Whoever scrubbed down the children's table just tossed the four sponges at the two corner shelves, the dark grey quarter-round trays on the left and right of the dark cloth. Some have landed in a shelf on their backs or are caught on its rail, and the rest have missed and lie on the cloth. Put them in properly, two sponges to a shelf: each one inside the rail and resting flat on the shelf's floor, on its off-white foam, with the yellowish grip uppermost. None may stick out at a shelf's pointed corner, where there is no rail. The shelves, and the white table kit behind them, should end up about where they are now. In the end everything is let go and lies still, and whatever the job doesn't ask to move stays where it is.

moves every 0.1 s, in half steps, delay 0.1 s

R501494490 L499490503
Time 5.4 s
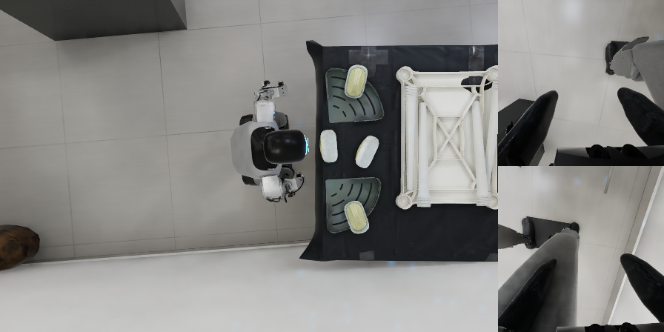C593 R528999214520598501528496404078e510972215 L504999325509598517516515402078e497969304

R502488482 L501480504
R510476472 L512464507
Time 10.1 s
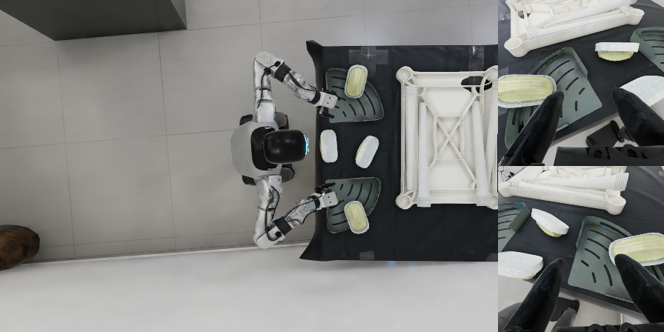C593 R570963211579556523529499404054e498932172 L570963295577557471463503407054e499938336

R512512485505556508494 L515514526557526510493
R518520476507570507500 L522518541568534515500
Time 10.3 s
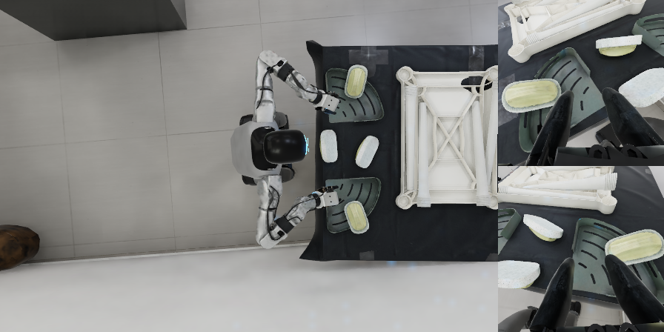C593 R572962211582556513516500401038e501933172 L572962296574561473456515411038e503934337

R516530470507578507500 L524526551573536519500
R516540466507582503500 L526532562573540524500
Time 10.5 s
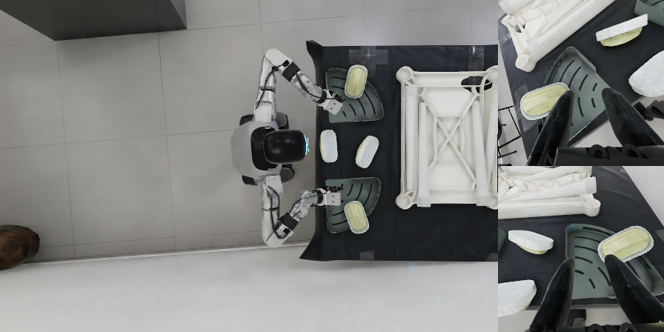C593 R575962209584554497494503400038e507937173 L574961298570568477445531422037e509929337

R516544463503582501500 L526536569574542525500
R522536457497580492500 L529534574574544528500
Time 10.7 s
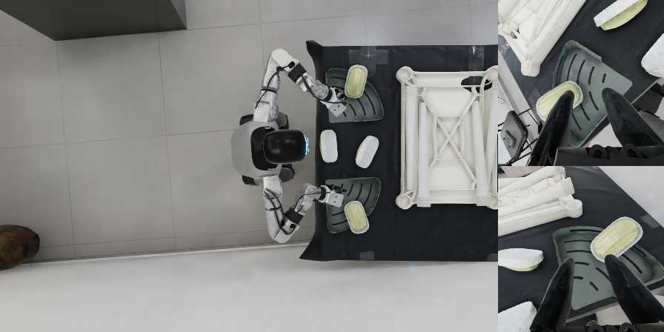C593 R577965206581555478469508405038e513946178 L577962301563576483433542439037e514925336

R526526456495580484500 L530532571572548529500
R529516445487582480500e501616695 L532532570567552530500
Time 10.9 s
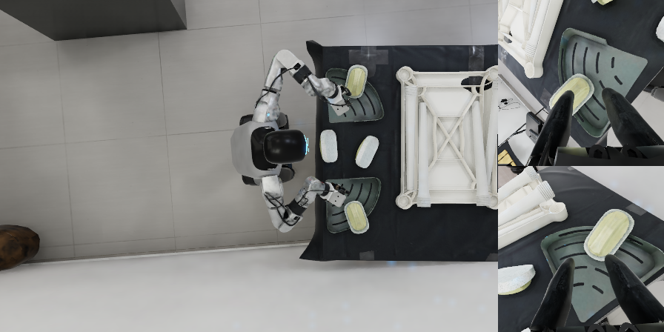C593 R579969205575555463449514415038e516959190 L580964306556583490422547459037e518921334

R530504430476584478500 L531534568565556534500
R529504438475574473500 L529532562560556533500
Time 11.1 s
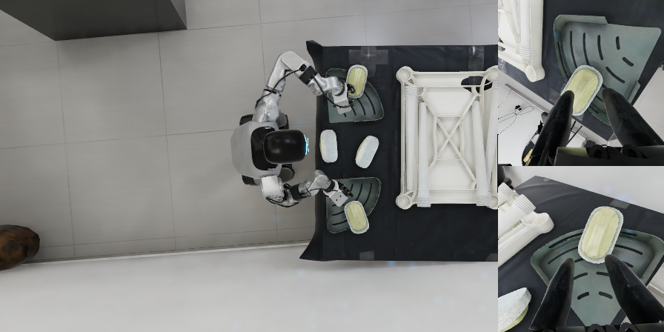C593 R582971201565551444429516432038e516970208 L583966311547588497413546481037e522920333

R529504464482564466500 L527528556555554533500
R522500483486546471500e525496567 L520522545541542526500
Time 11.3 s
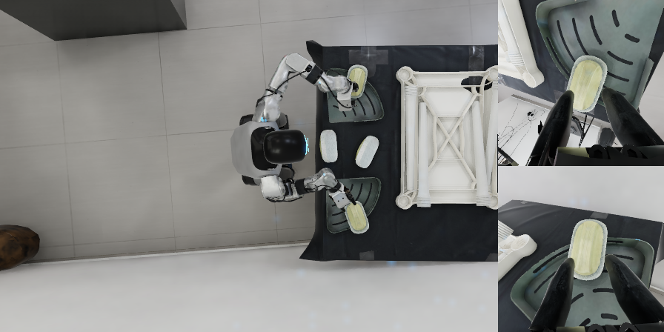C593 R584973195553543427416518449038e518970214 L585968315538592504408538504037e525920331

R516496492486532476500e519496562 L515514533530532521500
R511490498490514485500 L509506521517516511500
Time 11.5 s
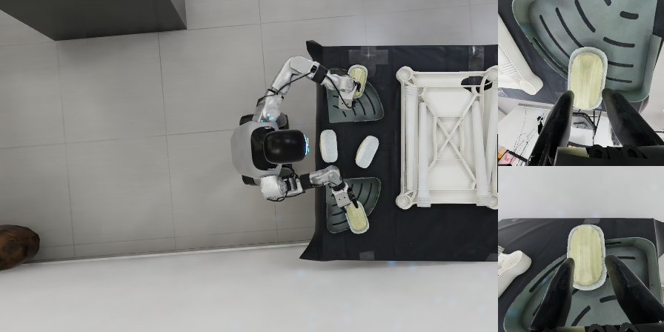C593 R585975193545538419411523461038e520970219 L587971318532594510406529520037e528920329

R510482501491504489500 L508500512509508503500
R510480512495496492500 L505496508
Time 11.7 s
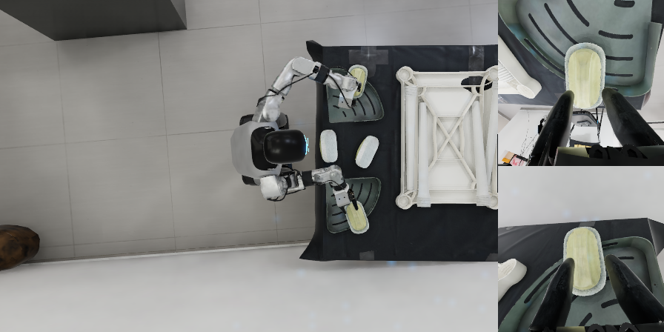C593 R585975191540534415409524466038e521970222 L587972319529595512407525525037e530921328

R511482517497494492500 L505494504
R512482518498494494500 L507494503
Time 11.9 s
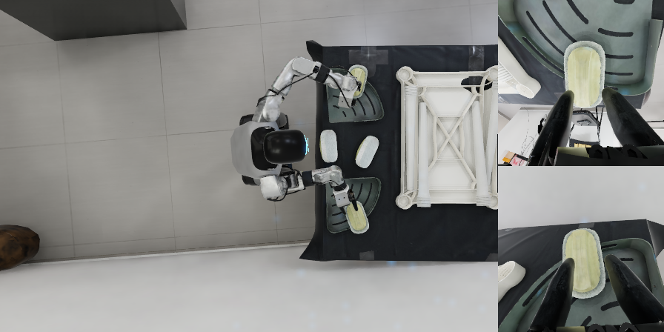C593 R585975191540533415409524467038e521970222 L587972319529595513407525526037e530921328

R512482518498494494500 L507494503
R509484513498496497500 L505494504
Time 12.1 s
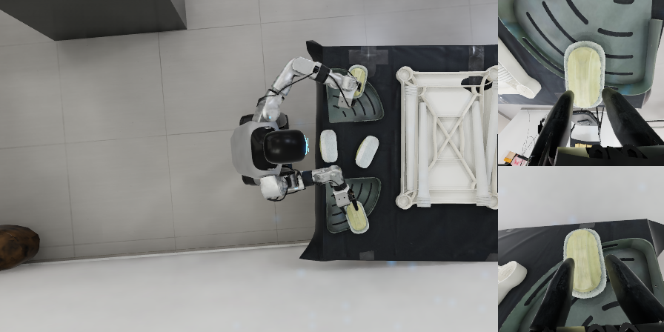C593 R586975191541533415409525466038e521970222 L587972320529595513407525526037e530921328

R505490508 L503496501
R503494505
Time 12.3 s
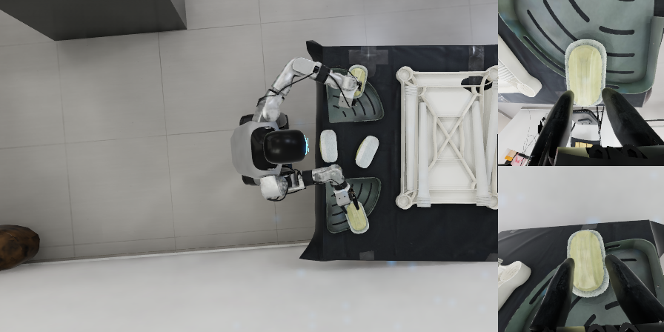C593 R586974192542532415410526465038e521969222 L588971320529595514407525527037e530920328

hold
hold
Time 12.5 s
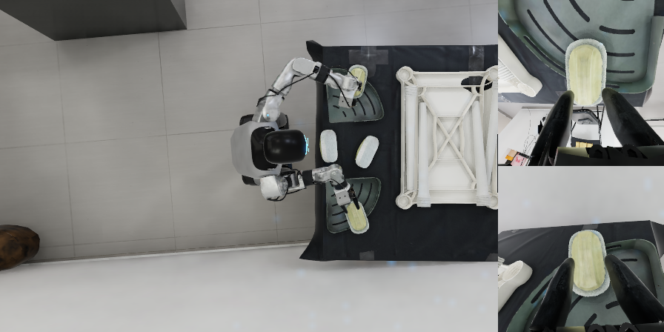C593 R586973192542532415410526465038e522969222 L588971320529595514407525527037e530920328

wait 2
R507508493502498499500 L505510504
R512514485503498498500 L510518508498498501500
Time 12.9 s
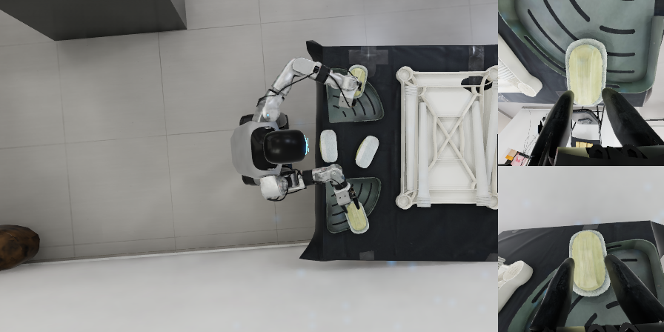C593 R587973193543532415410526464038e522969222 L588971320529595514407525527037e530921328

R525530469 L521540517
R532542455e518492495 L525560524499496503500
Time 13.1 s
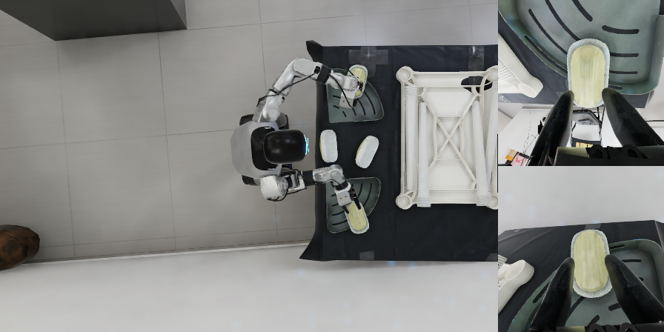C593 R588974192544532416411527463038e522969222 L589973320530595513407525526037e531922327

R529544457e519492497 L521558525
R519540464 L514544524
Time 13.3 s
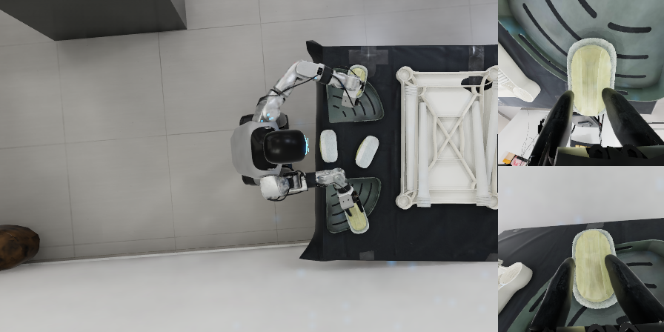C593 R591977188545532417411527463038e524969221 L592978321529595513407525526037e533924325

R511522476 L505524518
R504510488 L501514509
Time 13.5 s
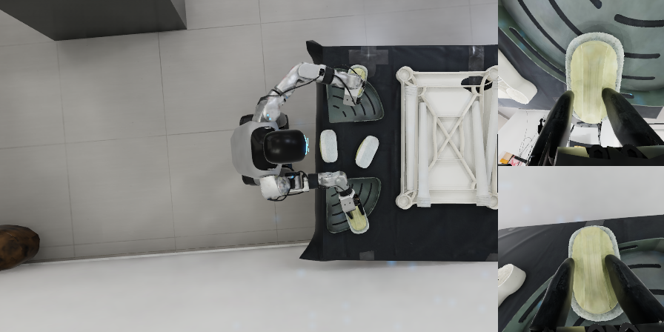C593 R593981185544533416411527464038e525968221 L593981323529595513406525525037e535926324

R501504494502500499462 L499506506501500502462
R499500496501500497462 L498506504501500502462
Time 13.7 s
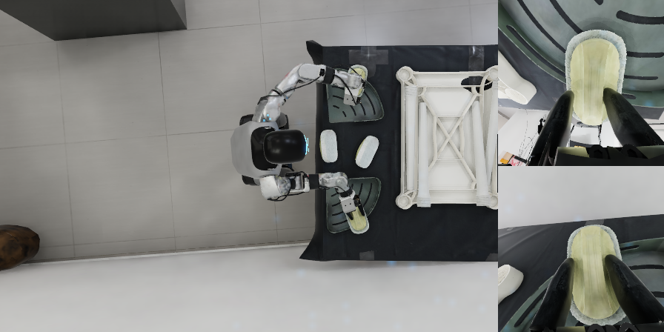C593 R593981185544533416411527464031e526968221 L594982323529595514406525525030e535926324

R499500496502500499477 L495506503501500502478
R499500496502500499487 L497504502500500500487
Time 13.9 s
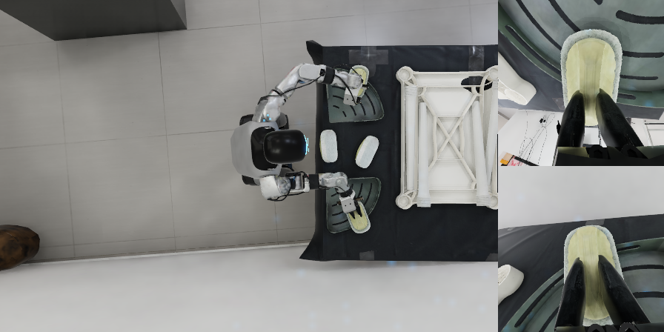C593 R593981185544533416411527464013e526968221 L594982323529595514406525525013e535927324

R499502496502500499488 L497504502500500500487
R501502497500500500488 L498502504500500500487
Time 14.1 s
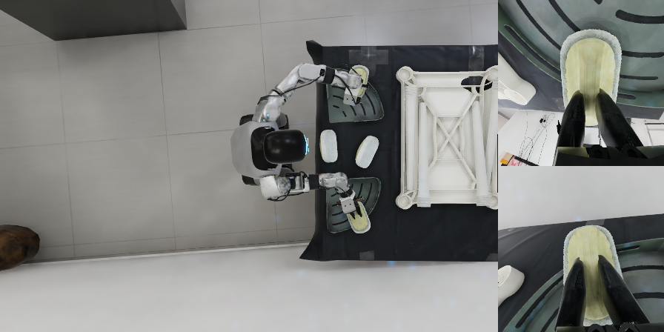C593 R593981184544533417411528464013e526968221 L594982324529595514406525525013e535927324

L498502504
hold
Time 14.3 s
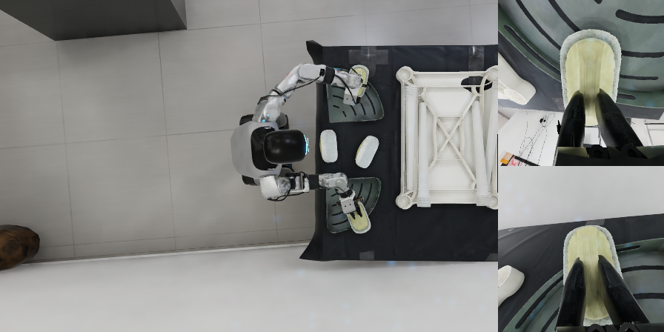C593 R593981184544533417411528464013e526968220 L594982324529595514406525525013e535927324

R499490498502492506490 L494486499495496503490
R498480501505484511490 L491470497491494504490
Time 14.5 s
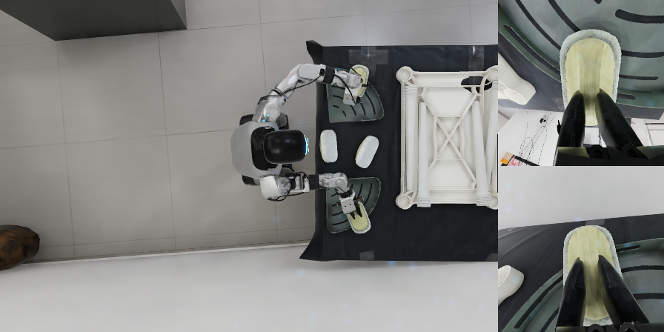C593 R593981184544533417411527463013e525968220 L593982324529595514406525525012e535926324

R496470505509466521490 L467452486476484511490
R497466509511450528490 L446440473461476514490
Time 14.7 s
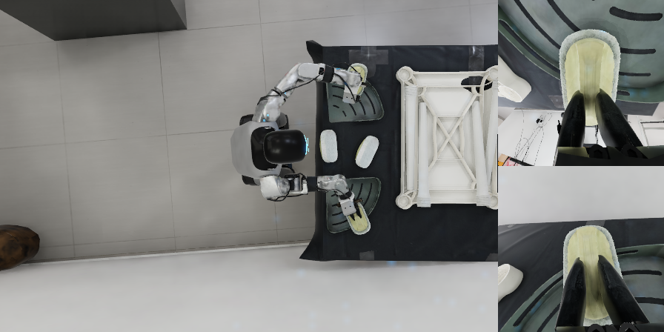C593 R593980183547537420412524459013e524969218 L591980325525596513405522521012e533925325

R493466512510436534490 L430454460453472519490
R489470517511428536490 L423476452449470521490
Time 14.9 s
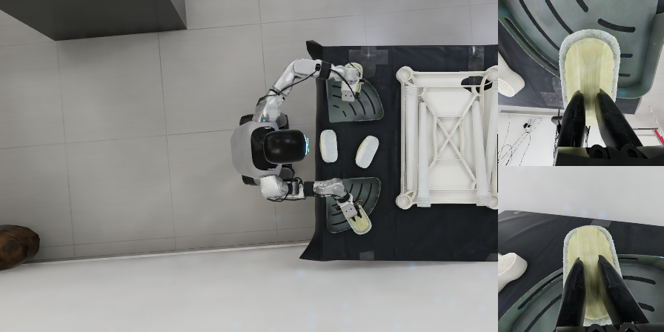C593 R592976183555543429417517446013e522969213 L586975325520598505402519510012e530923328

R486480519510422534490 L444500458458478520490
R483486518511418531490 L467508469468484514490
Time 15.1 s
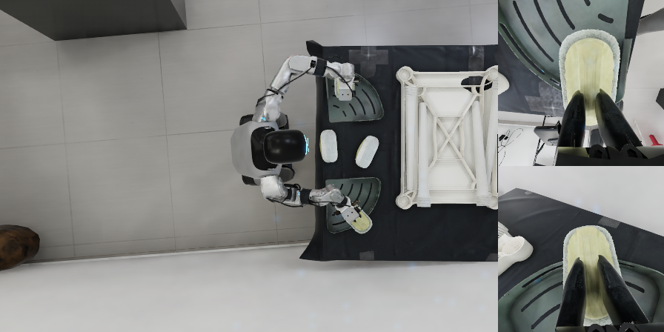C593 R592974184564551443429511430013e521968207 L578974322513599494401513499012e526922330

R480494518509416525490 L490506478483492507490
R479496516509416521490 L498500487489496502490
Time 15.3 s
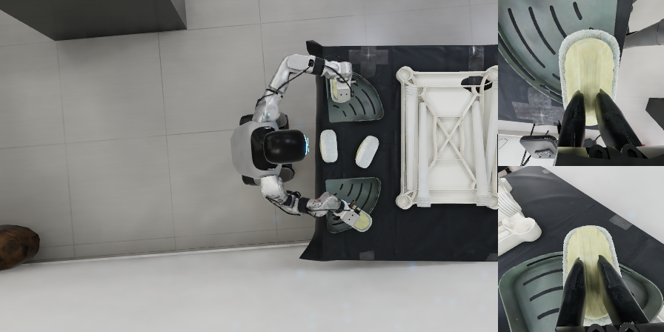C593 R590972185571558460447506415013e520965200 L576976320509599487401509494012e525922331

R478502514507416514490 L503494491494498499490
R479504512508418512490 L503494491
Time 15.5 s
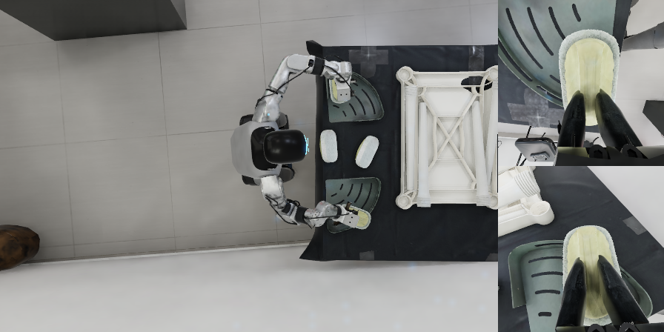C593 R589972186575563481471505404013e518961191 L575976320509599486401508493012e525922331

R481510508506424506490 L503496491
R489508505507432500490 L503496493
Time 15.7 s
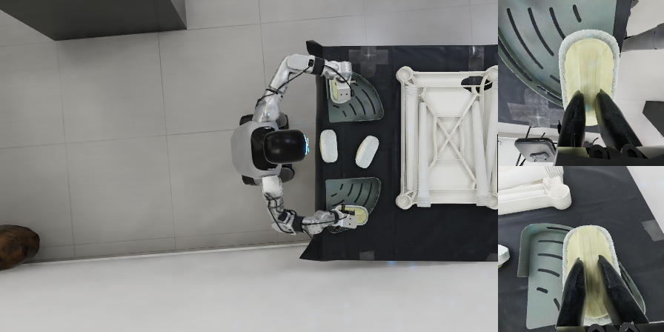C593 R586973187574567502497506400013e513954183 L576976320509599486401508492012e525922331

R497506502507448493490 L501496494
R504502495505464489490 L501498494
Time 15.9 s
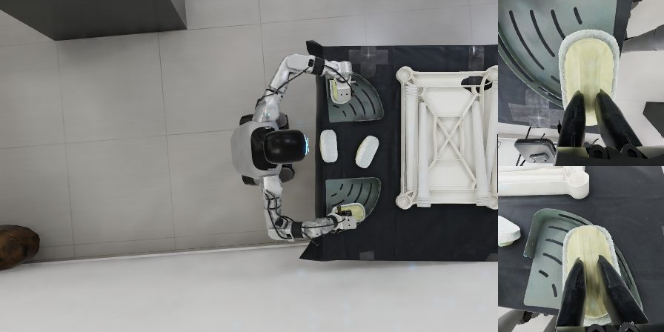C593 R584975189571568519518508402013e510948178 L576975319509598485401508492012e525922331

R506496491503484491490
R507490486500496493490 Le502490499
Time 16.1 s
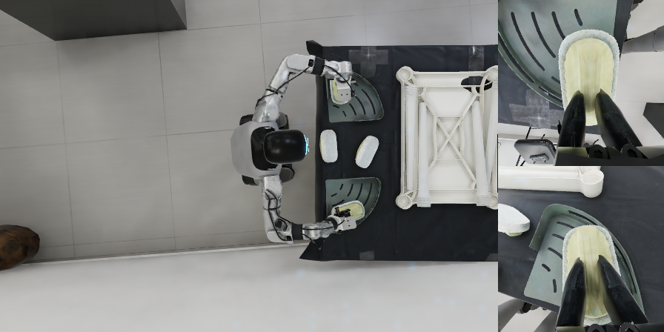C593 R584976189570566528529510405013e509946176 L576975319510598484401508492012e525922331

R506488487 Le502490499
R505488485
